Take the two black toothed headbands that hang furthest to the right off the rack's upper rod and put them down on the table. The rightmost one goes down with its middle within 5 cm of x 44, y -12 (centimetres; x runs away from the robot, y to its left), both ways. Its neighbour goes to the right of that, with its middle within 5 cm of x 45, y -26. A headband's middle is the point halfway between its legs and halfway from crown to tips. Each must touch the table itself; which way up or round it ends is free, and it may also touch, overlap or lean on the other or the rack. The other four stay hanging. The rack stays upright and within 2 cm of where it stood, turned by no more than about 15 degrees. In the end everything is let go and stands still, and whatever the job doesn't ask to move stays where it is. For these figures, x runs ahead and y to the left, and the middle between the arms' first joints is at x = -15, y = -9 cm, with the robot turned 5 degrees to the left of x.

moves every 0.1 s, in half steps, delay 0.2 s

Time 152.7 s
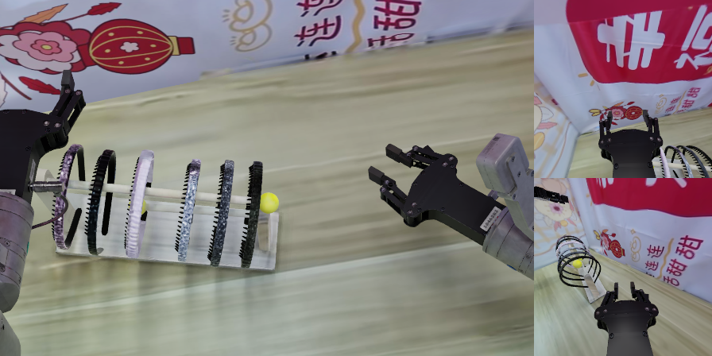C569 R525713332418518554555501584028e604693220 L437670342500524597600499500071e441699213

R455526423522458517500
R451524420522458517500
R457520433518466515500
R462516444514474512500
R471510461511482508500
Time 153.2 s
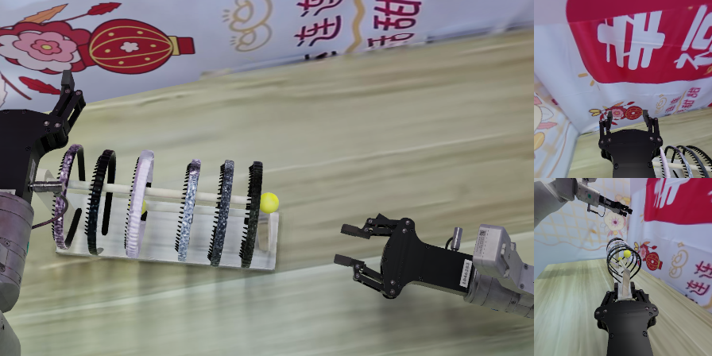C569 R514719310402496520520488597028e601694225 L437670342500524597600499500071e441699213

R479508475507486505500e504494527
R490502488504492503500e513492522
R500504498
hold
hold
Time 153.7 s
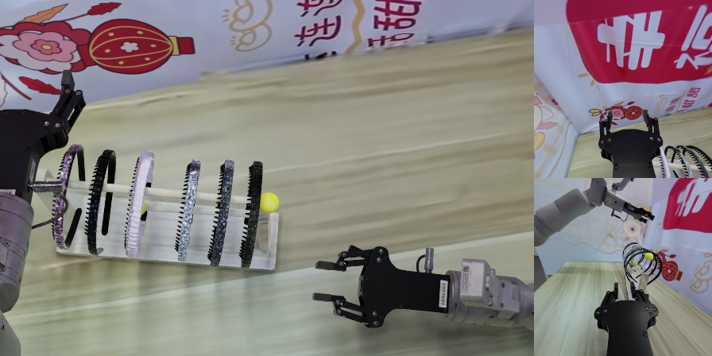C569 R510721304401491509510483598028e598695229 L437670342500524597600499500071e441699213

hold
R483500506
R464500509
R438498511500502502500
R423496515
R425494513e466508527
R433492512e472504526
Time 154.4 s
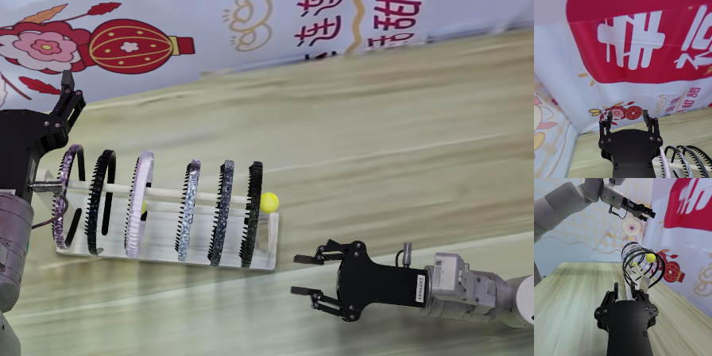C569 R499721306401491510512483598028e594696231 L437670342500524597600499500071e441699213

R450496507
R459494504
R480498501
R492498499
hold
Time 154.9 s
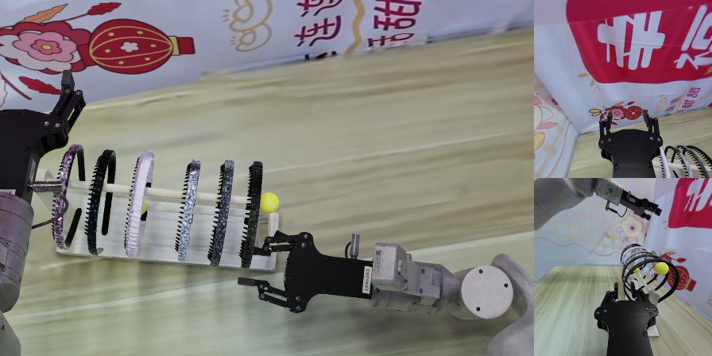C569 R487720308401491510512483598028e588697235 L437670342500524597600499500071e441699213

hold
R500500500500500500472
R500500500500500500472
R498500500500500500483
hold
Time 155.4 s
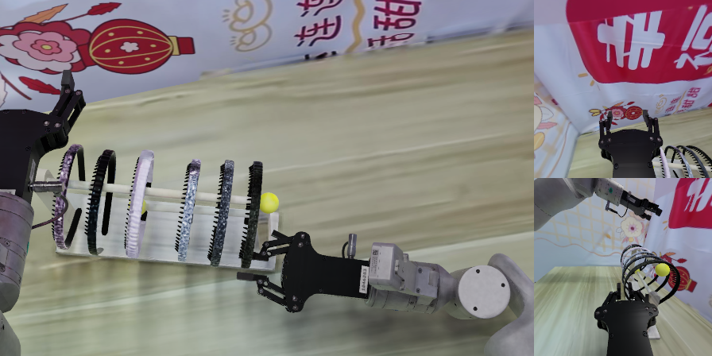C569 R487720308401491510512483598004e588697235 L437670342500524597600499500071e441699213

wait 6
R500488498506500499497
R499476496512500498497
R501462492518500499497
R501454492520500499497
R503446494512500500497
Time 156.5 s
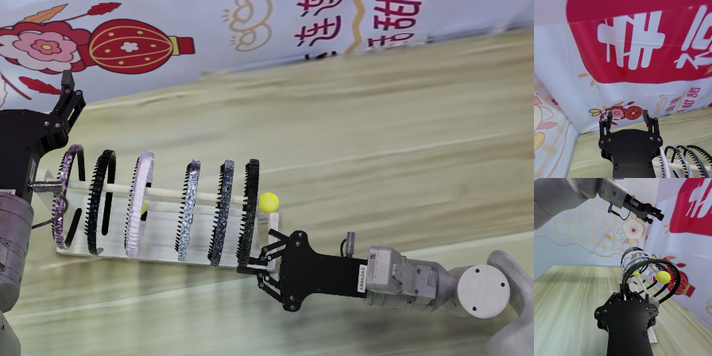C569 R486715307401491509511475596004e590697235 L437670342500524597600499500071e441699213

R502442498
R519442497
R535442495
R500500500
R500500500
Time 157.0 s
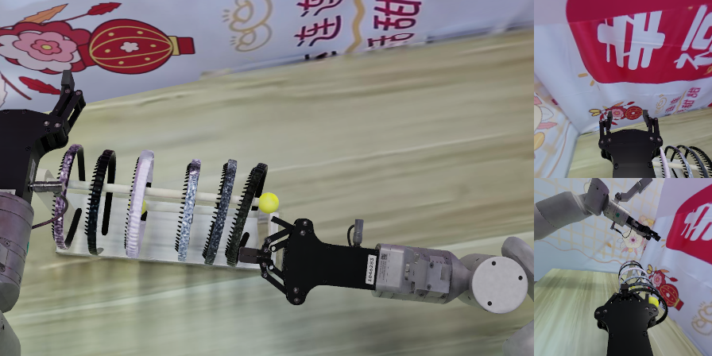C569 R489700307401490509512470595000e594696233 L437670342500524597600499500071e441699213

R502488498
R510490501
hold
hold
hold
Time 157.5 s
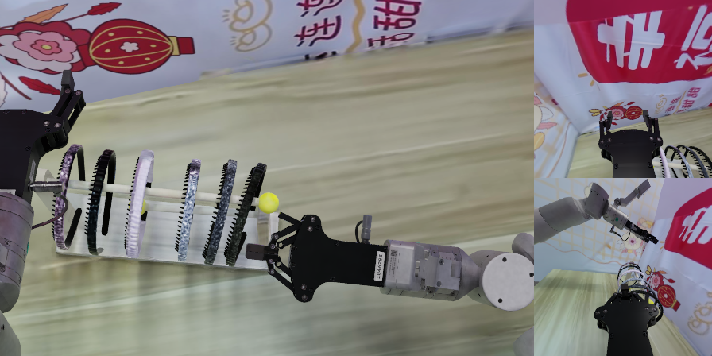C569 R489700307401490509511470595000e596695232 L437670342500524597600499500071e441699213

R514502498500500502528
R527504496500500502528
R543522496496500499521
R555536496494500499506
R545560499488502498500
R530576500486502498500
R518572499486500500500
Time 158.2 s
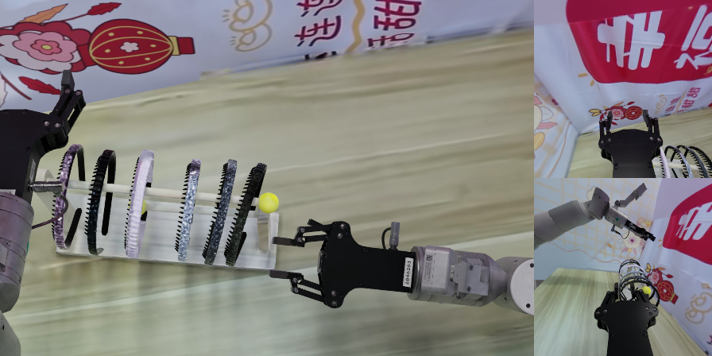C569 R499706306401490509512474596027e599694231 L437670342500524597600499500071e441699213

R512564500486500500500
R508544501492500501500
R506530501494500501500
R502514502
R498502500
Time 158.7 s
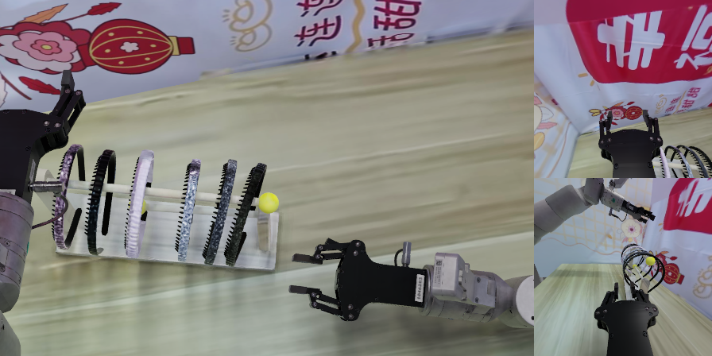C569 R503721306401491511512484598027e597695231 L437670342500524597600499500071e441699213

hold
hold
hold
hold
R484502502504506499500
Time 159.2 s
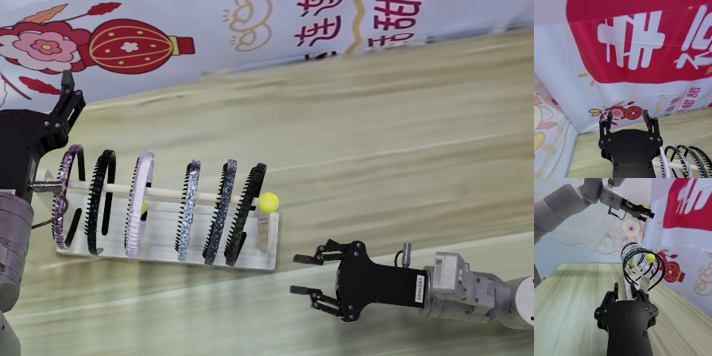C569 R503721306401491511512484598027e596696230 L437670342500524597600499500071e441699213

R469502504507514497500
R450500499509522495500
R436502499511526494500
R436498499508520497500
R439496503504514501500
R452496507502506500500
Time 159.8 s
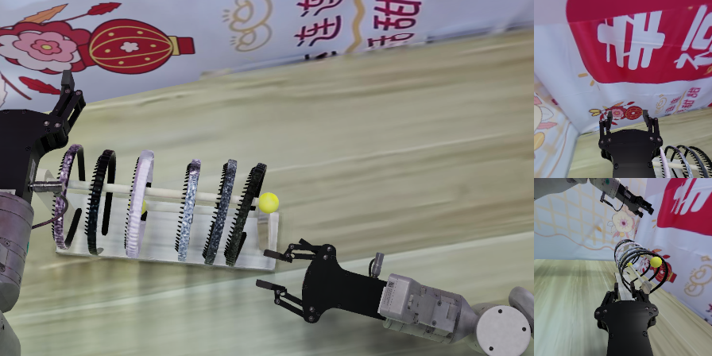C569 R491722308404494528529475592027e592698225 L437670342500524597600499500071e441699213

R463494507
R481496507
R493498503
hold
hold
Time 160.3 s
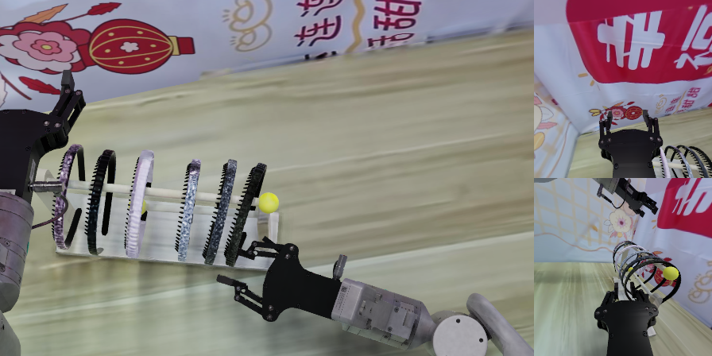C569 R483721309405494531531474591027e587700224 L437670342500524597600499500071e441699213

R500500502500500500472
R500500502500500500472
R500500500500500500483
hold
hold
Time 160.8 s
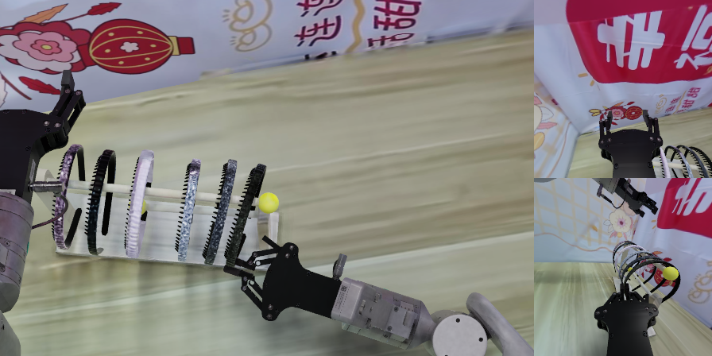C569 R483721309405494531531474591004e587700225 L437670342500524597600499500071e441699213

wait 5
R503494496502494500497
R507488495502490500497
R510480498504486503497
R510476498506484503497
R510476498506484501497
R510476498506484501497
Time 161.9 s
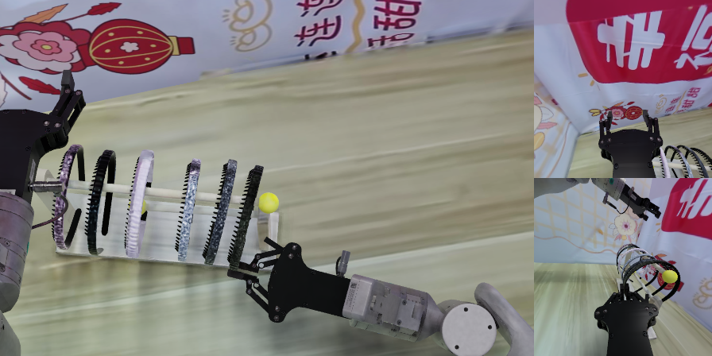C569 R485718307403492521523473594004e588699228 L437670342500524597600499500071e441699213

R510470498506486501497
R510464499506486503497
R506450501506492503497
R501442504
R514436500
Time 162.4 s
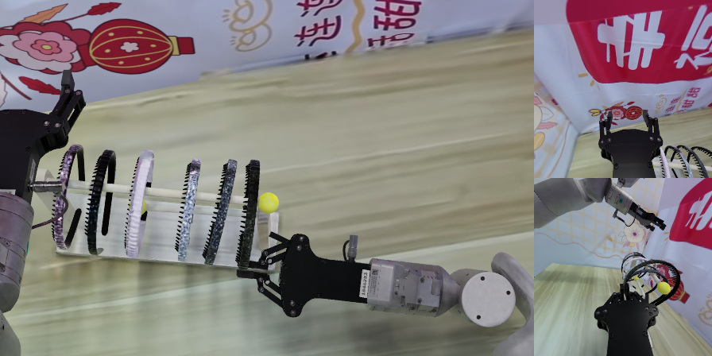C569 R487711306401491509511471595004e592697232 L437670342500524597600499500071e441699213

R527440496
R563468495501500496497
R592494493499500494497
R584536531492506475497
R563564564486512458497
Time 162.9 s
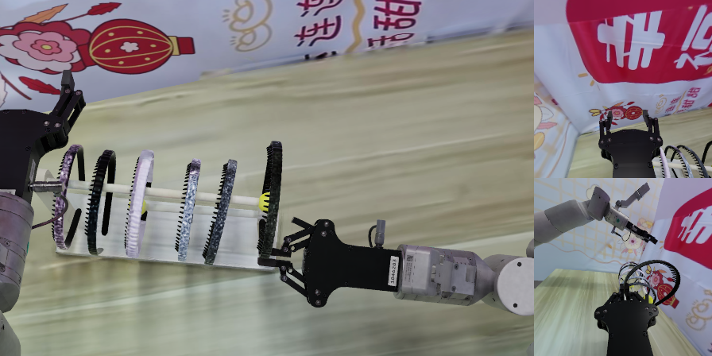C569 R498700305401492509511471595004e600693232 L437670342500524597600499500071e441699213

R541558577485514451497
R527550575485514451497
R509536562487510452497
R502528557487510452497
R494520552487512452497
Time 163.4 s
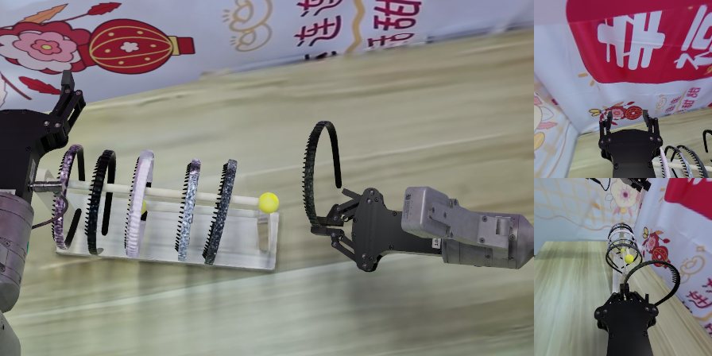C569 R508719321409538518512483598004e607687240 L437670342500524597600499500071e441699213

R490518551487512452497
R485512548487510454497
R483512548485510453497
R481512548487510454497
R479510547487510454497
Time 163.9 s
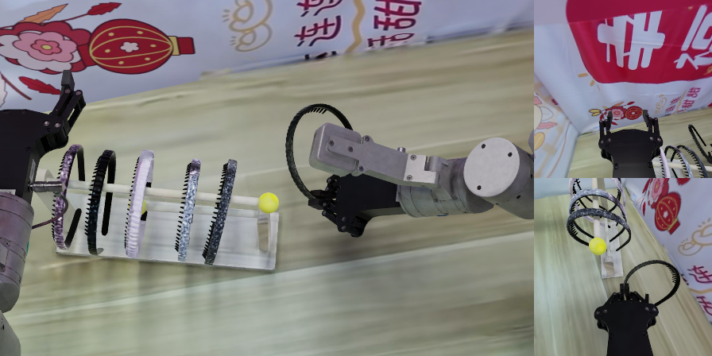C569 R509729332439578516518494598004e598680259 L437670342500524597600499500071e441699213

R477510547485510453497
R477510549485510451497
R479520547489510454497
R479530543490510458497
R484546526494506475497
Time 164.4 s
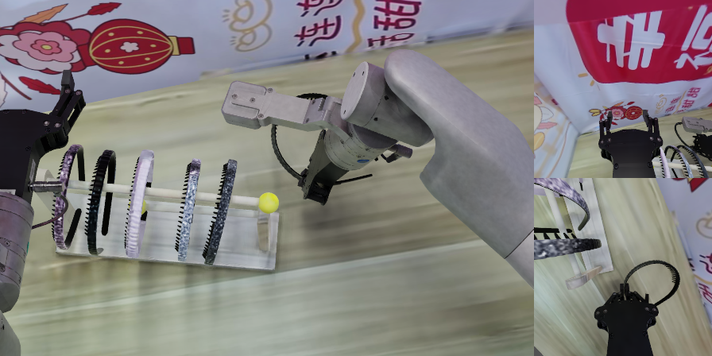C569 R507737341481598506528500596004e576669278 L437670342500524597600499500071e441699213

R484554514498500490497e427484501
R495552503e460496498
R499534504
R497514504
R496506499
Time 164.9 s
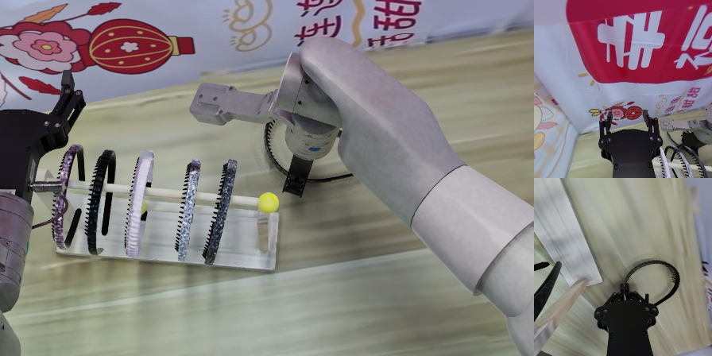C569 R505749345493600503530499595004e557663282 L437670342500524597600499500071e441699213

R496500501
R496498501
R496498501
R496498501
hold
hold
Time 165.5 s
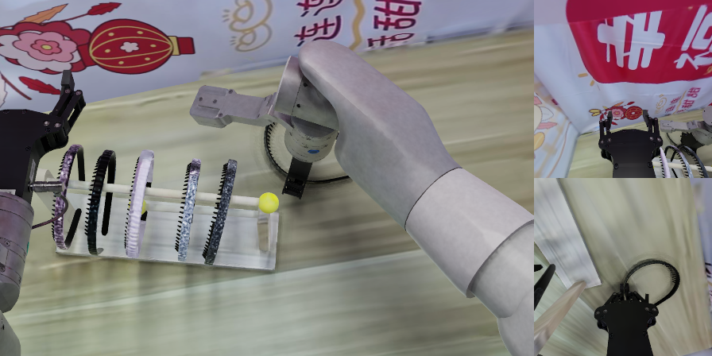C569 R505750345493600502530500595004e555663282 L437670342500524597600499500071e441699213

hold
R500496500500500500525
R500494500500500500525
R502480500502500502519
R502468500503498505500
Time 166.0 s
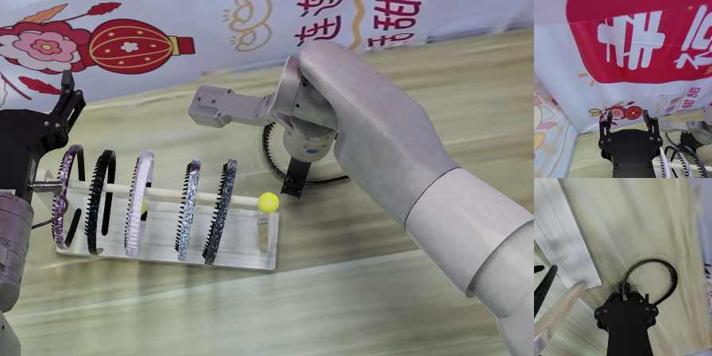C569 R504749345493600502530500595023e559663282 L437670342500524597600499500071e441699213

R507444495508496517500
R510426485512492528500
R524450475518490539500
R524480463520488545500
R530500450517488547500e626560412
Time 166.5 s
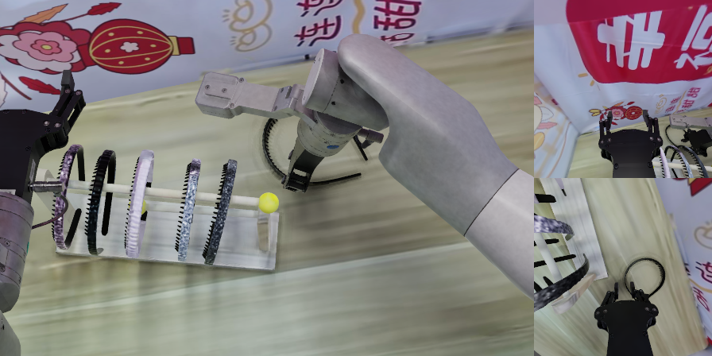C569 R503734343472595512524495597027e577668278 L437670342500524597600499500071e441699213

R528502450519488547500e613548404
R532504450520488545500
R528504446517488547500
R524504445517488547500
R521504442518488545500
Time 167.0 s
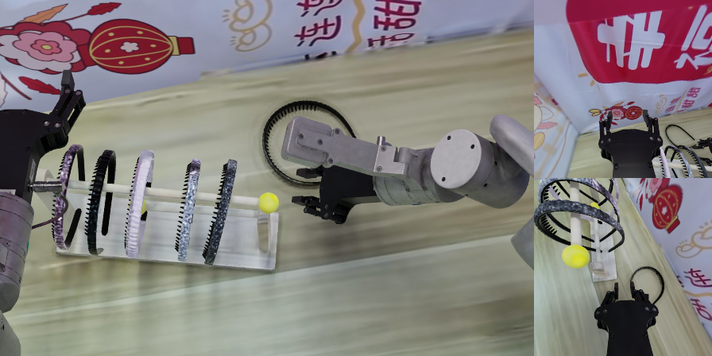C569 R506729333430568523516484597027e603679258 L437670342500524597600499500071e441699213

R513504439518488545500
R507502438518488545500
R494500432518488545500
R480494428518488545500
R468492431513490538500
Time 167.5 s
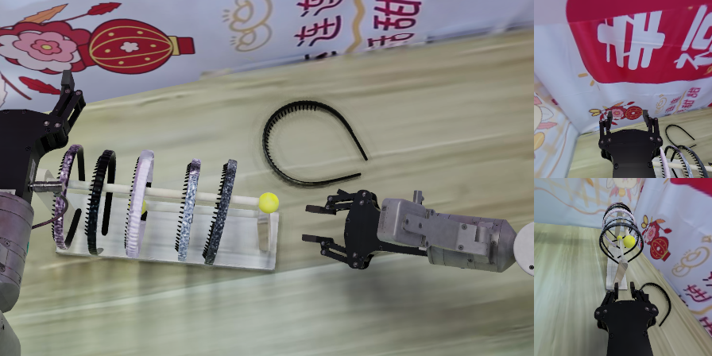C569 R507725319406526522514470595027e610684241 L437670342500524597600499500071e441699213

R465492438509492532500
R469492451507494523500
R479498465504496515500
R488502482503496507500
R495506491
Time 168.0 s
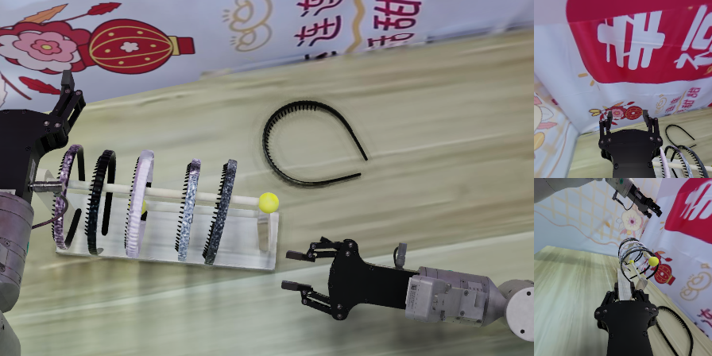C569 R500721306401498516516465592027e605690235 L437670342500524597600499500071e441699213

R498502498
hold
hold
R499502496
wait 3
R481502503500504500500
R463502507502506500500
R436498509502508502500
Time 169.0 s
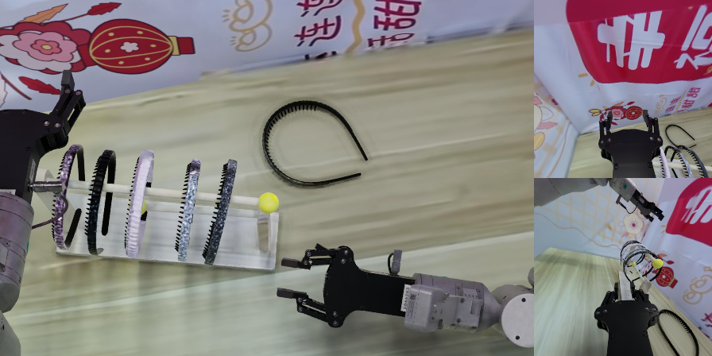C569 R498723306401498517516464592027e602691234 L437670342500524597600499500071e441699213

R421498513502512502500
R423496513501510504500
R431496512501506504500
R447496514
R460494510
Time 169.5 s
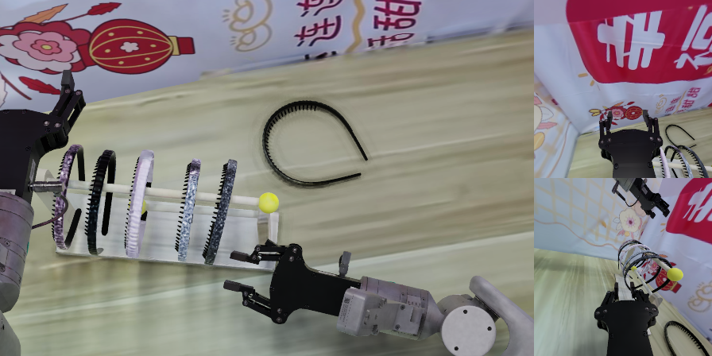C569 R482723308403496524524463590027e594696235 L437670342500524597600499500071e441699213

R481496507
R493496505
hold
hold
hold
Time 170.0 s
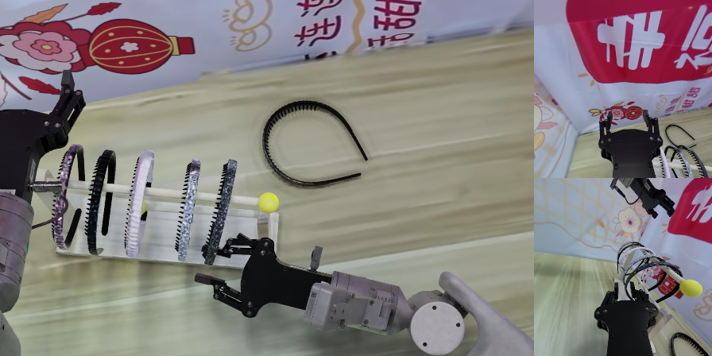C569 R477722310403496524524463590027e589697236 L437670342500524597600499500071e441699213

hold
R500500500500500500472
R500500500500500500472
R500500500500500500484
hold
hold
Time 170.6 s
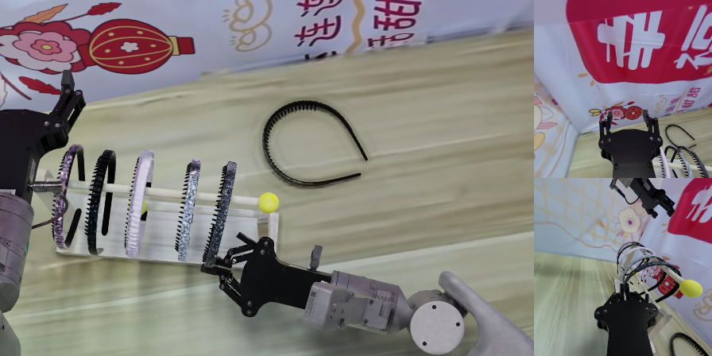C569 R477722310403496524524463590004e589697236 L437670342500524597600499500071e441699213

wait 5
R503488494498496498497
R504474488496492497497
R506460485496490499497
R506456485494488499497
R509450491496492497497
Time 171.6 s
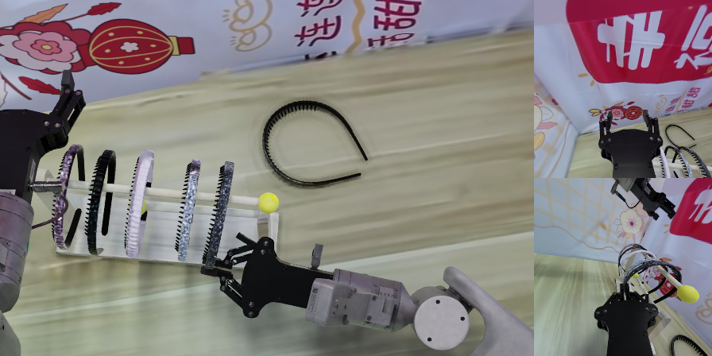C569 R477718308402497520520465592004e592696237 L437670342500524597600499500071e441699213

R510444498
R512442498
R514444498
R542456500
R570468502
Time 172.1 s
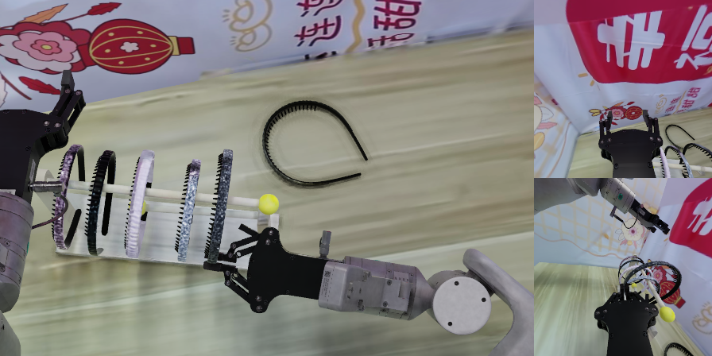C569 R479704307401499517516467593004e600692237 L437670342500524597600499500071e441699213

R594492506
R602502507
R584534535491506478497
R562558560482512461497
R542552569480514457497
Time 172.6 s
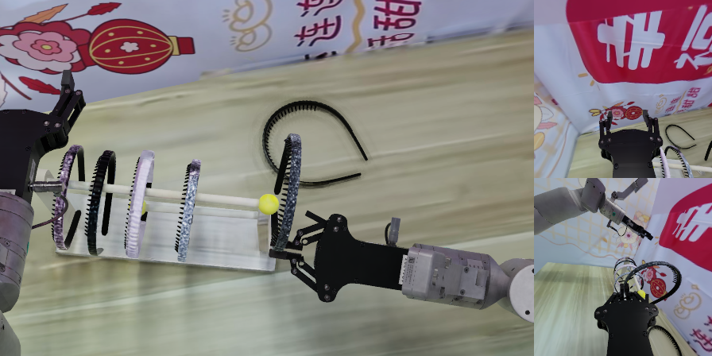C569 R499704310402505518516469594004e610686236 L437670342500524597600499500071e441699213

R532550569480514455497
R530540559480514455497
R535532554480514455497
R537526548480514455497
R539524548480514455497
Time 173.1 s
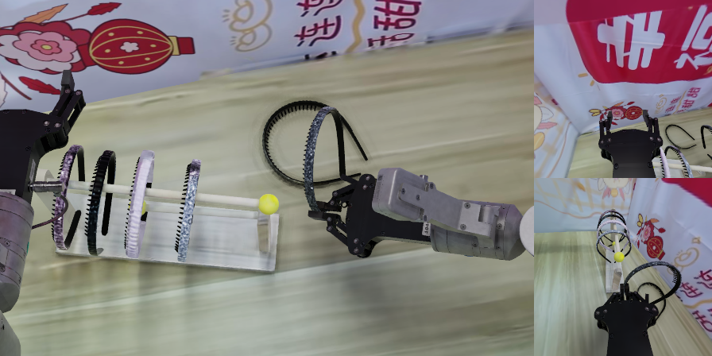C569 R510719326416549525519483597004e613680245 L437670342500524597600499500071e441699213

R540520546480514455497
R540516546480514455497
R540514546480514455497
R540514546480514457497
R540512546480514457497
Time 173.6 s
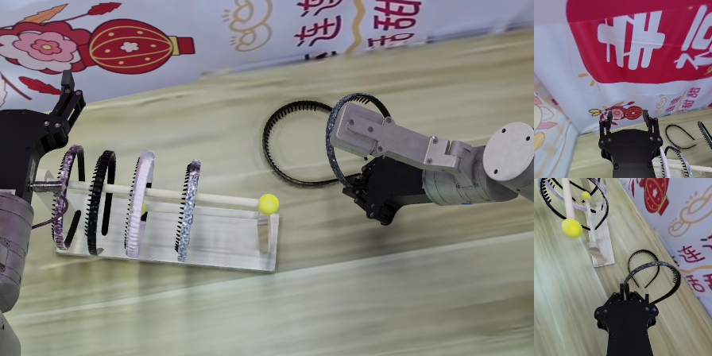C569 R522728335450584519528495596004e607672262 L437670342500524597600499500071e441699213

R542512547480514455497
R540512546481514453497
R540512546481514453497
R536522544482514457497
R534534541484514461497
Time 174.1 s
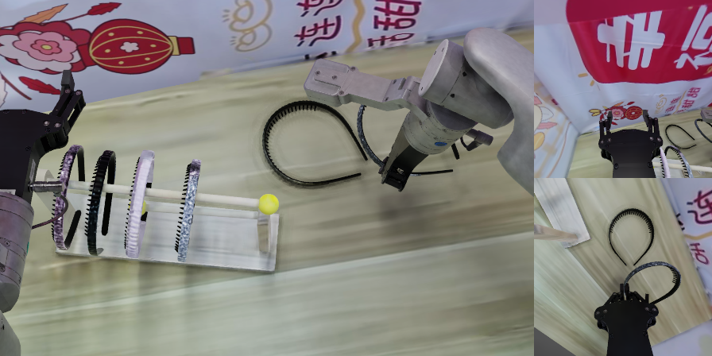C569 R535735344491600503540501592004e590661279 L437670342500524597600499500071e441699213

R517552525489506476497
R501560510498502490497e422504505
R498556498e454508497
R504538501
R498520498
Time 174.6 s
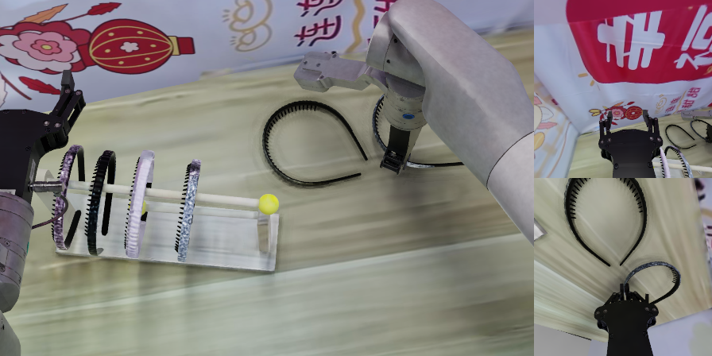C569 R540748350510599495546500589004e569656286 L437670342500524597600499500071e441699213

R497510493
R498504498
hold
hold
hold
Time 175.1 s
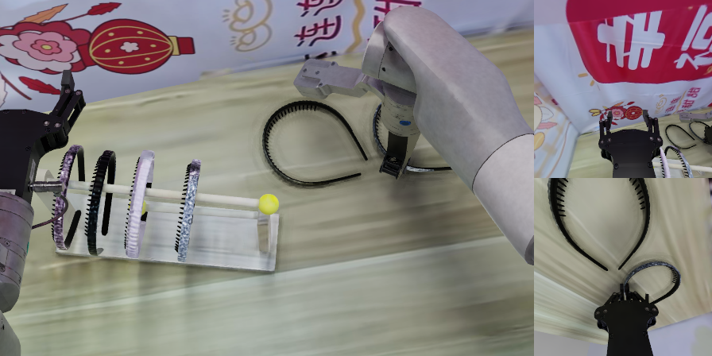C569 R540750350511599495546499589004e565657286 L437670342500524597600499500071e441699213

hold
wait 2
R500498500500500500537
R500496500500500500537
R500486500500500500528
R502476500500500500510
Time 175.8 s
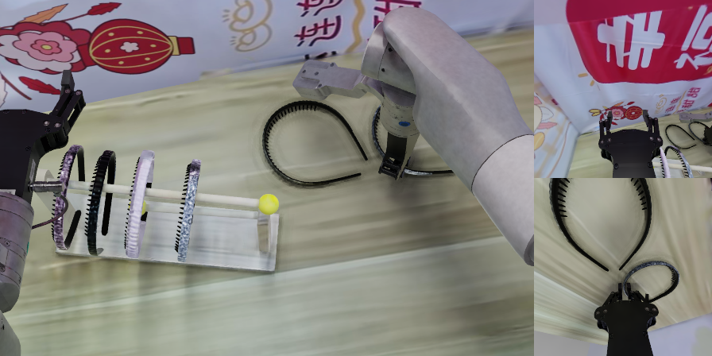C569 R539750349510599495545500589030e566656286 L437670342500524597600499500071e441699213

R501454504
R501436506
R499432508
R497438508e516448515
R495454507e508454511
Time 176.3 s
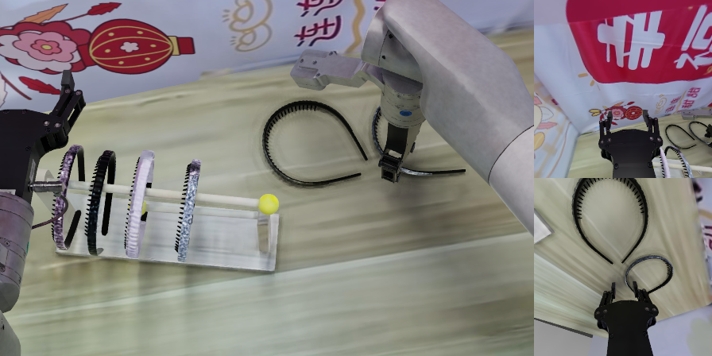C569 R538739349510599494545501589039e571652287 L437670342500524597600499500071e441699213

R504462513
R501480504
R502492502
R504498503
hold
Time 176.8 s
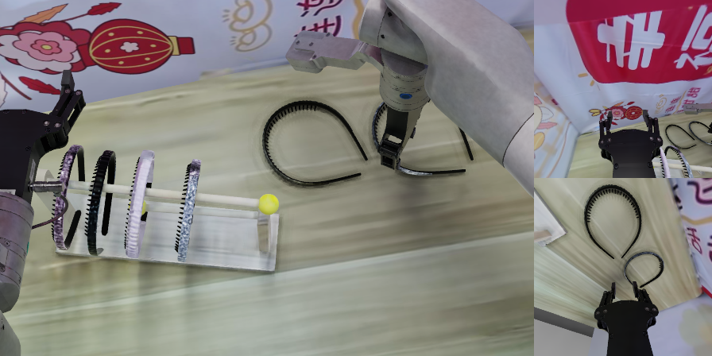C569 R537733349510599495545500589039e573645289 L437670342500524597600499500071e441699213

hold
hold
hold
hold
hold
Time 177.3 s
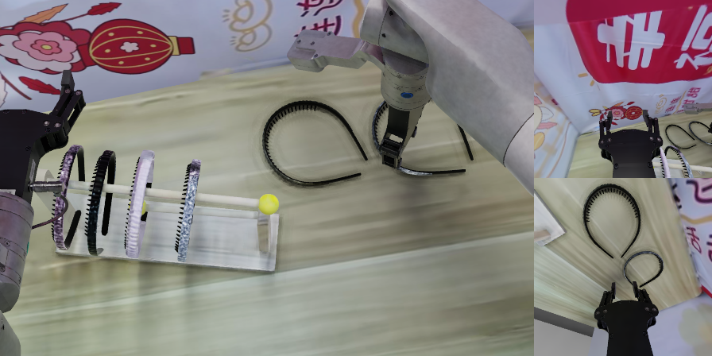C569 R537732349510599495545500589039e573645289 L437670342500524597600499500071e441699213

hold
hold
hold
hold
hold
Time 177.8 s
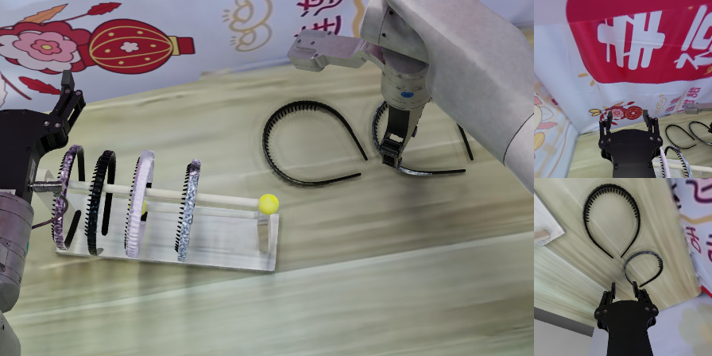C569 R537732350510599495545500589039e573645289 L437670342500524597600499500071e441699213

hold
hold
hold
hold
hold
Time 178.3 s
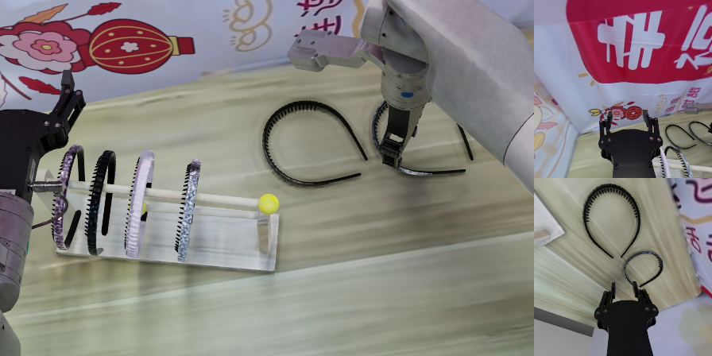C569 R537732350510599495545500589039e573645289 L437670342500524597600499500071e441699213

done
